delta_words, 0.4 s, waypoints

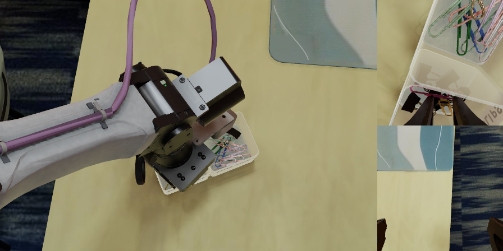R 359 484 197, 4 88 48, 100 -1 -6, 90. L -15 760 153, 10 99 -8, 71 -13 -69, 17. Camera 789, 0 96 27, 100 0 0

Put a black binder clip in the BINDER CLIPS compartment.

R right 0 L right 1 up 3 away 1 tipaway 0 close 5
